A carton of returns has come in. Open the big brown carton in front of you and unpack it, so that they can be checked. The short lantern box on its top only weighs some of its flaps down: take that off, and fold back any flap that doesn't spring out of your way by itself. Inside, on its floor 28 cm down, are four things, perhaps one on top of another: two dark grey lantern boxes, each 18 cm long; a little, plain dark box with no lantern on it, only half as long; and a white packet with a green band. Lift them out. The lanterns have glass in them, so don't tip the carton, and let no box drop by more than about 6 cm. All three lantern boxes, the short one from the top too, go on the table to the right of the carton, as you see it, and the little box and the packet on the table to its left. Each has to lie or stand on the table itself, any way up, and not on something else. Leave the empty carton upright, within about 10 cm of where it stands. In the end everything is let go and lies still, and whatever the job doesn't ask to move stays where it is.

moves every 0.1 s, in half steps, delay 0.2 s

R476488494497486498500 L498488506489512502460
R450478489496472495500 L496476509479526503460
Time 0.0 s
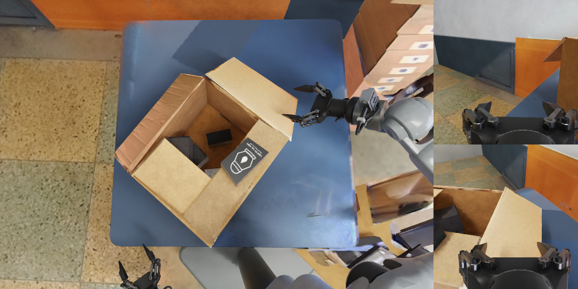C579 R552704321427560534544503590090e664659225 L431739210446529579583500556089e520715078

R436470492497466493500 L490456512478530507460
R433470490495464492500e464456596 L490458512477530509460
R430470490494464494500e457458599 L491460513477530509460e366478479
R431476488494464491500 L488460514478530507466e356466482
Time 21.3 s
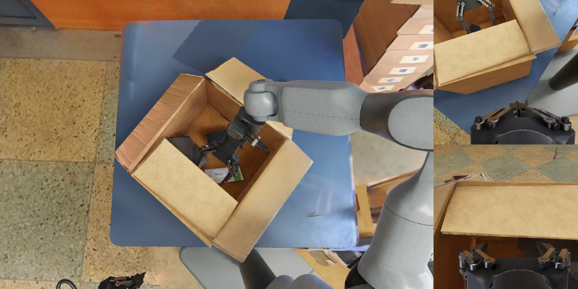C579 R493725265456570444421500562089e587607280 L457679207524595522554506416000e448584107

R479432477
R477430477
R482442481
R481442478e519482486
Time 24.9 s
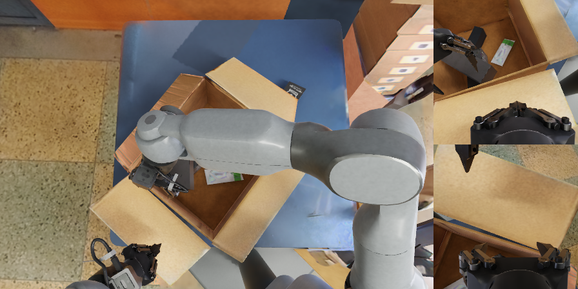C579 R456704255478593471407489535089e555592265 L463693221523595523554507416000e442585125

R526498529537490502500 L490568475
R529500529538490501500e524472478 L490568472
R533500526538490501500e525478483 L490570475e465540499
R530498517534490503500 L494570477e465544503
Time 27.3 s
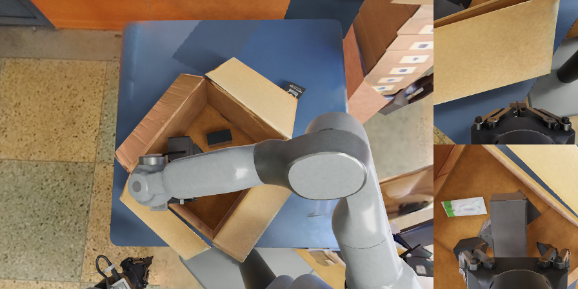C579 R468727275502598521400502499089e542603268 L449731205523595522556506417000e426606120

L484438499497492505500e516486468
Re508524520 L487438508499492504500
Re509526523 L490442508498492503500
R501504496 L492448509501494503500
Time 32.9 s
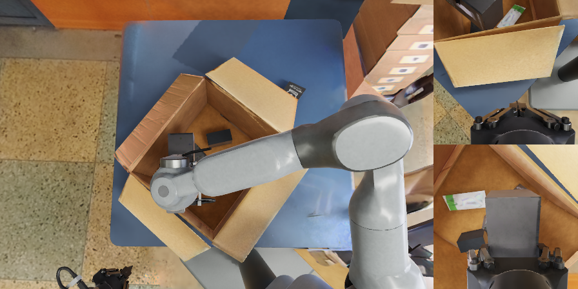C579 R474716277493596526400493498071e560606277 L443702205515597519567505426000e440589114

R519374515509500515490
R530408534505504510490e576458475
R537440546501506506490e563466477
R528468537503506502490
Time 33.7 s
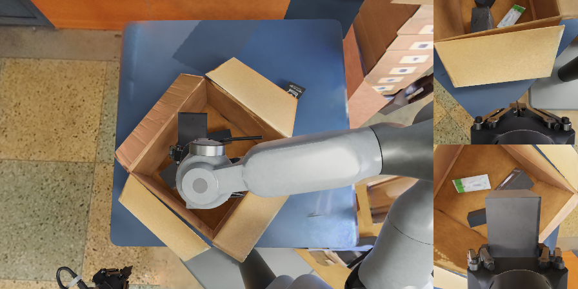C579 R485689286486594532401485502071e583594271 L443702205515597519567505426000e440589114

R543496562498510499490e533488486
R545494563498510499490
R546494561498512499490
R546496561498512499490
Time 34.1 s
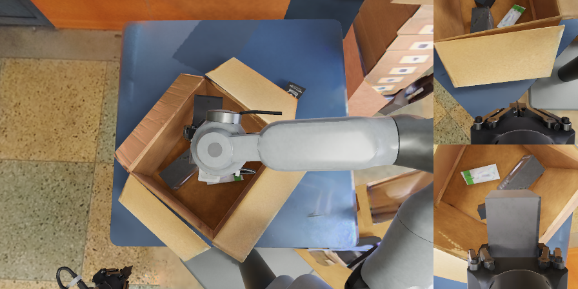C579 R494689297490595530401487508071e589594271 L443702205515597519567505426000e440589114

R544496560498510499490e525496490
R546498561498510499490e522492488
R545494563500510500490
R543494562498510499490
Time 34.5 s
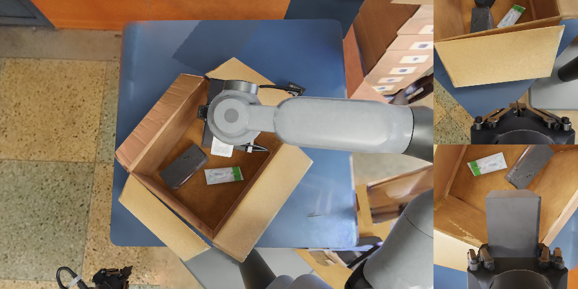C579 R503690309493596529402489515071e595595271 L443702205515597519567505426000e440589114

R546496561498512499490
R546498561498512499490e512496493
R547500559498510499490e508492491
R545494563499510497490
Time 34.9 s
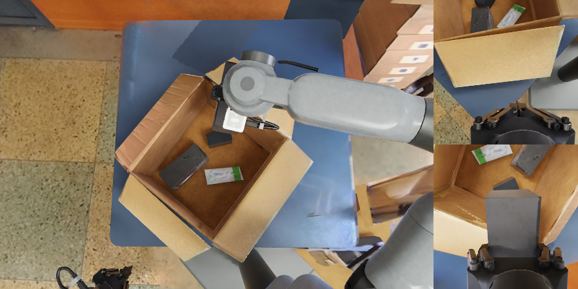C579 R512690320496596528403490522071e599596271 L443702205515597519567505426000e440589114

R543494562499510497490
R546498561498510499490
R547500559498510499490
R549500561498512499490e492494497
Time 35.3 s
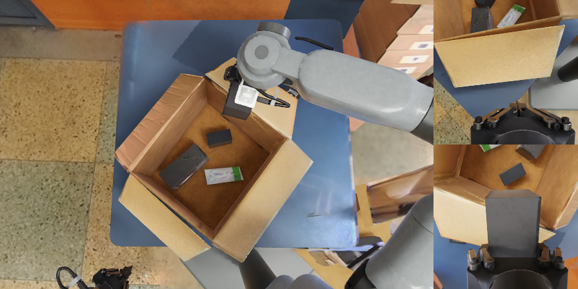C579 R521690332500596527404492528071e600596270 L443702205515597519567505426000e440589114

R547500559497510498490e486490496
R548496562501510496490
R546496561499512497490
R548500558498510496490
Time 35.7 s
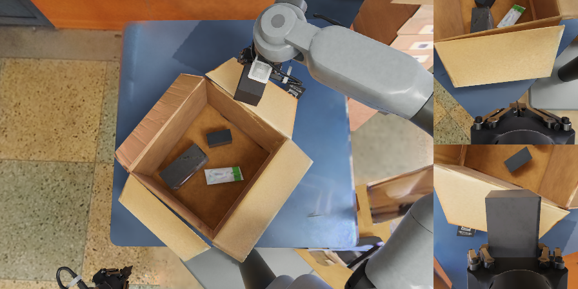C579 R530691343502597524406494534071e599597271 L443702205515597519567505426000e440589114

R547500559498510499490
R545502558498510499490e477502506
R547502559497512498490e470500506
R549498563499512494490
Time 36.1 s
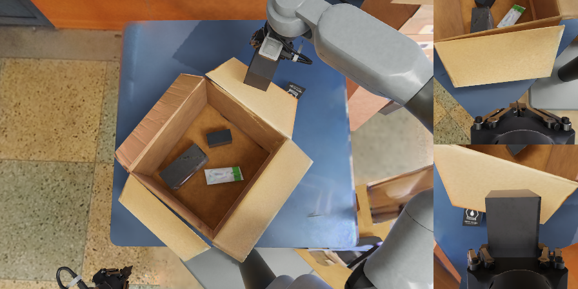C579 R539692355505597523409495540071e597599273 L443702205515597519567505426000e440589114

R546504561501512496490
R545514556498514496490
R542528549497512498490
R538538548498510499490e464530522
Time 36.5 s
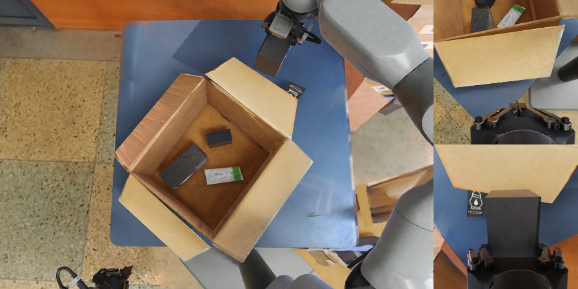C579 R548693366509598520412498548071e592602276 L443702205515597519567505426000e440589114

R526552536498508499490e469528518
R526560529501508496490
R513568513
R510570507500506500490
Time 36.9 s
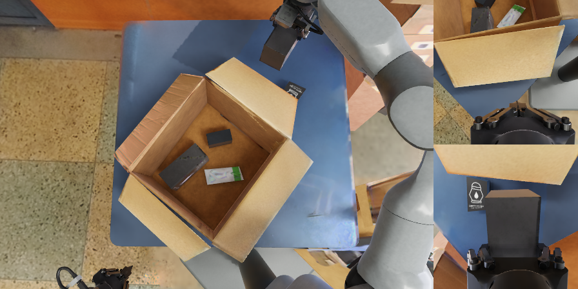C579 R555702375511598518416499554071e586608281 L443702205515597519567505426000e440589114

R507572500498506499490
R505572496498506499490
R502572494
R501572496498504499490
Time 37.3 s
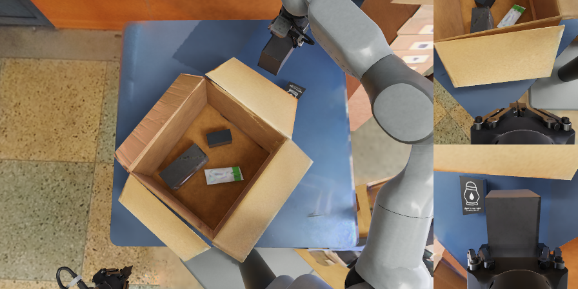C579 R556716376511598518418499557071e584614284 L443702205515597519567505426000e440589114

R501572496498506499490
R498570496
R498568496500504500490
R498570496500506500490
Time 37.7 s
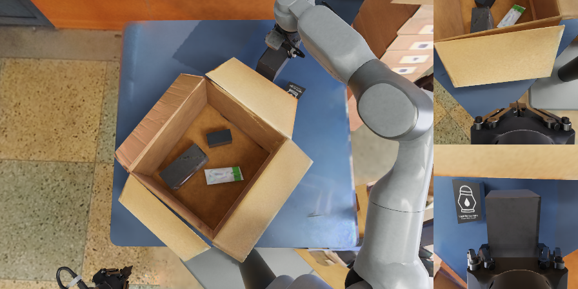C579 R556731375512598517420499559071e582620286 L443702205515597519567505426000e440589114

R498570496
R496570495500502500490
R495570497
R495570497
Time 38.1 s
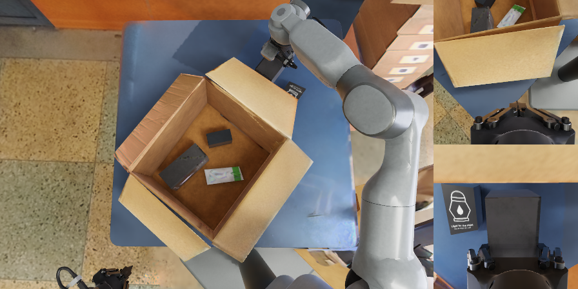C579 R555746375512598517421499562071e579627288 L443702205515597519567505426000e440589114

R498540499
R498534499
R493538503
R495544497
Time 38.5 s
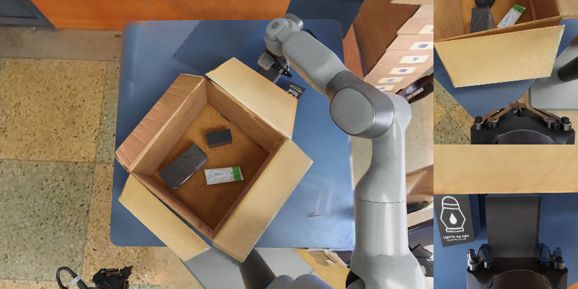C579 R555758374512598516421499562071e577634290 L443702205515597519567505426000e440589114

R498524499
R496516502
R495516504
R497520501
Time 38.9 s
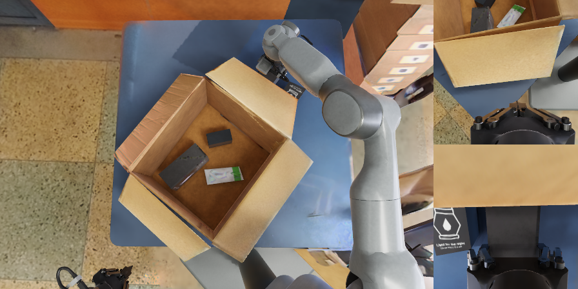C579 R555765373512598516421499562071e575638290 L443702205515597519567505426000e440589114

R497516501
R496512502
R495510504
R496510502
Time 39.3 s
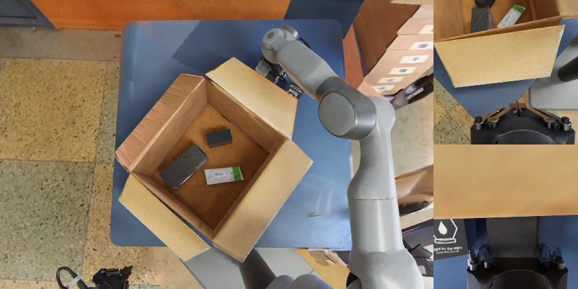C579 R555769373512598516421499562071e574641291 L443702205515597519567505426000e440589114

R494510501
R494506501
R495500504
R495496504
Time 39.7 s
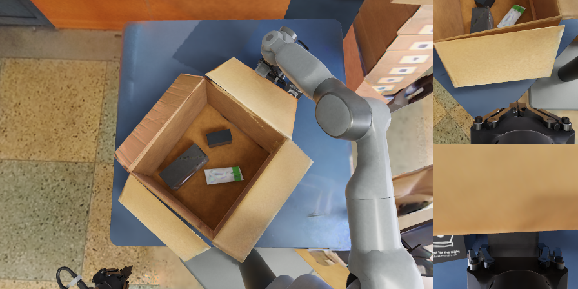C579 R555771373512598517422500562071e573643291 L443702205515597519567505426000e440589114

R494496501
R494496501
R496496502
R496496502
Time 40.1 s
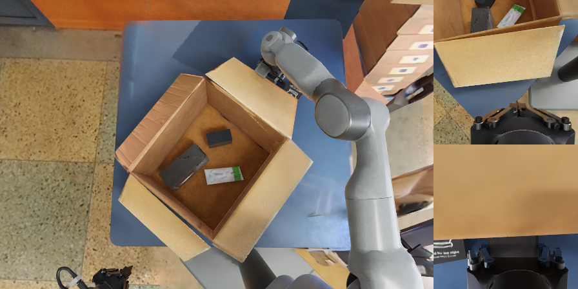C579 R555772373512598517422499562071e573643291 L443702205515597519567505426000e440589114

R496496502
hold
hold
hold
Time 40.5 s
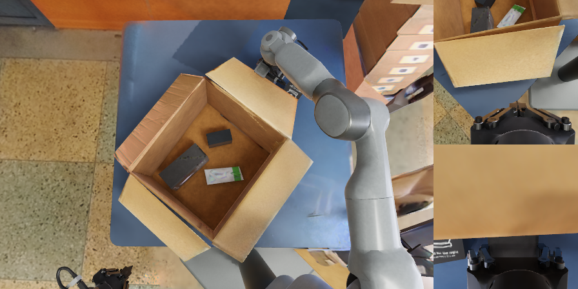C579 R554771373512598517422499562071e573643291 L443702205515597519567505426000e440589114

hold
R500498500498500499520
R500496500500500500520
R500498500500500500517
R505498496498500499505
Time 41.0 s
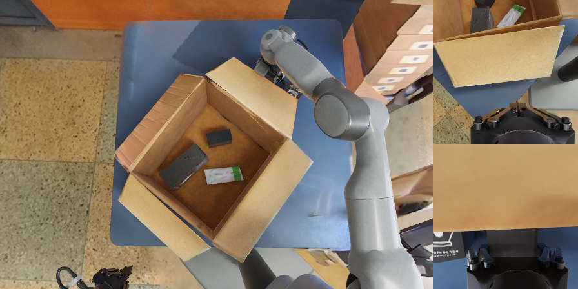C579 R554770374512598517422499562078e573643291 L443702205515597519567505426000e440589114

R507470497
R505442496
R504410501
R506392502
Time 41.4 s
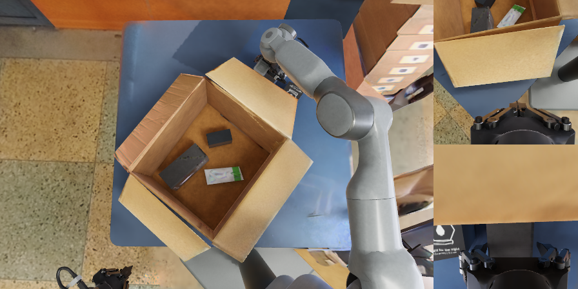C579 R554766373512598516421499562089e574640290 L443702205515597519567505426000e440589114

R503382502502508501500
R503382502501514503500
R500384500499514504500
R503384502501514506500
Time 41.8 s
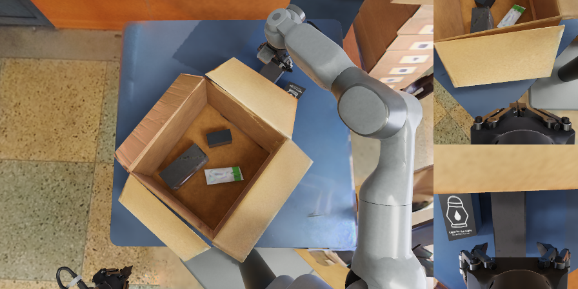C579 R554745373513598516424499565089e579627288 L443702205515597519567505426000e440589114

R497386493501516506500e534454481
R493388486499516504500
R471404467498514506500
R461416453501516506500
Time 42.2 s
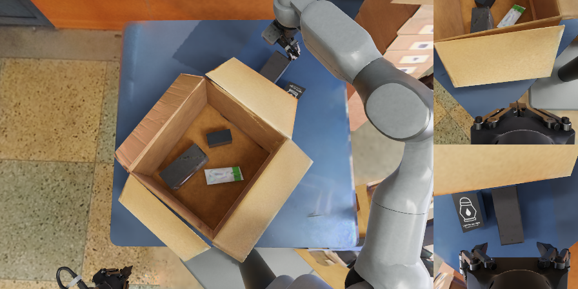C579 R554721372512598515431498573089e584616284 L443702205515597519567505426000e440589114

R456442443501516506500
R460464445498516506500
R465484441498514503500
R463492440499512502500e495464478
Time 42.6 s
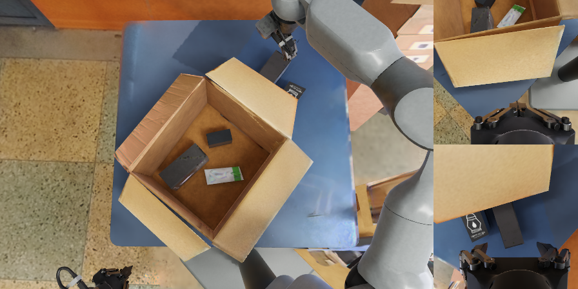C579 R546706363509599514442494581089e588607280 L443702205515597519567505426000e440589114

R460496438498508503500e493466478
R466498442499510502500
R465502441499510502500
R461504439499508502500
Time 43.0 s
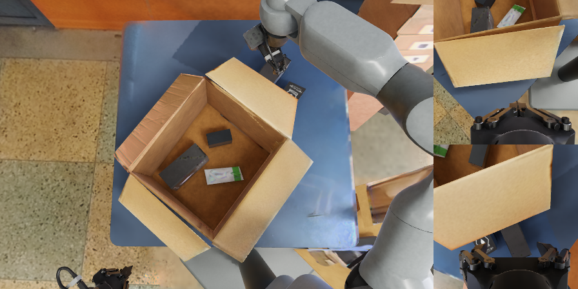C579 R538704352507599513450493586089e588601276 L443702205515597519567505426000e440589114

R458502439499508502500
R458500439499510502500
R460502438498510503500
R460502438498508503500e480472480
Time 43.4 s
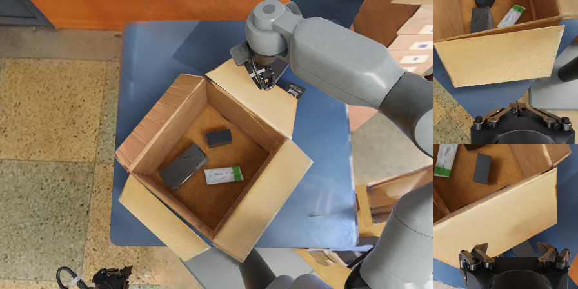C579 R531704340507599512458492590089e588597273 L443702205515597519567505426000e440589114

R461502439499510502500e472468477
R466500442501510498500
R465502441499510502500
R461502439498508503500
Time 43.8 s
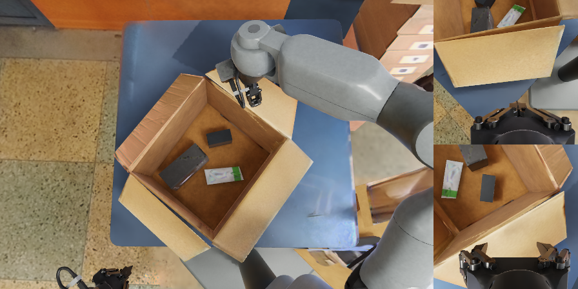C579 R522704328505599511466491594089e585592270 L443702205515597519567505426000e440589114

R460506440499510502500e463470473
R460508438499512502500e442456457
R472518448501510498500
R474530452500510500500
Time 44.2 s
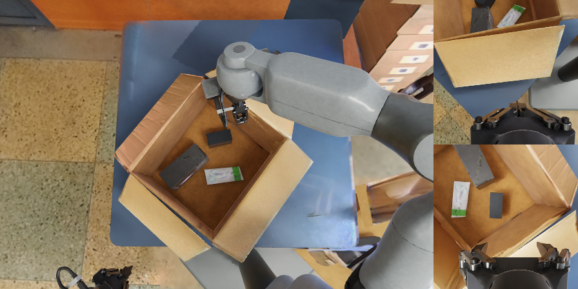C579 R513705316502600510475491596089e580589266 L443702205515597519567505426000e440589114

R483552460498506499500e444488480
R494566472e443500492
R503574485
R505578492
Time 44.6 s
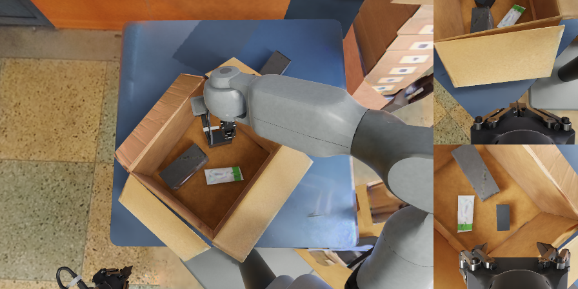C579 R506711308501599510481490598089e570584261 L443702205515597519567505426000e440589114

R505580492e455522511
R505580489e446520505
R512578496
R510578495
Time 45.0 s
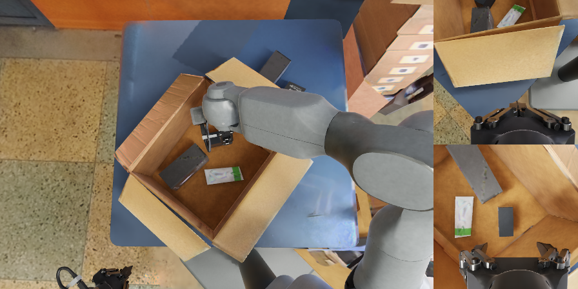C579 R505725307501599510480490598089e562588264 L443702205515597519567505426000e440589114

R509578494e457534515
R507578493e454534513
R511572498
R509562494
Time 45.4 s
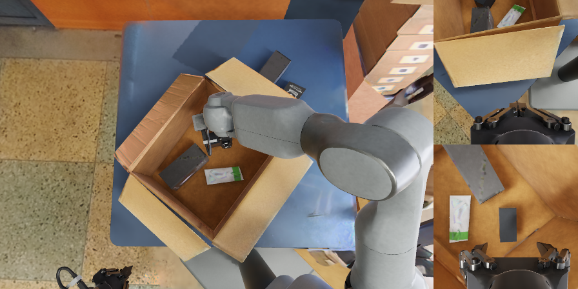C579 R506739307502599510480490598089e555594266 L443702205515597519567505426000e440589114

R506552494
R503532495
R502526494
R501526496
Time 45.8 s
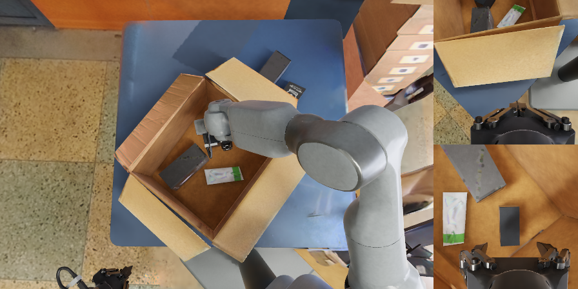C579 R507749307503599510480491598089e550600269 L443702205515597519567505426000e440589114

R503528495
R503524495e484512502
R501520496e486510500
R506520499
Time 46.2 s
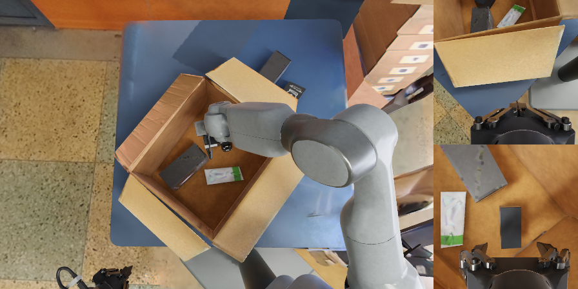C579 R507753307503599510480491598089e548602270 L443702205515597519567505426000e440589114

R504520498
R505522496
R505514496
R503508495
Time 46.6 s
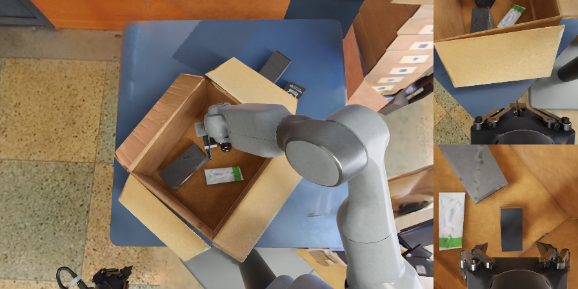C579 R506756307503599510480491598089e547604271 L443702205515597519567505426000e440589114

R502506497
R502506497
R502506497
R502504497
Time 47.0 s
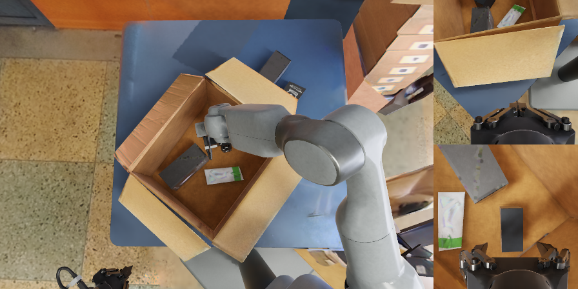C579 R507757306503599510480491598089e546605271 L443702205515597519567505426000e440589114

hold
hold
hold
R503526502500500500487
R504550505500500500487
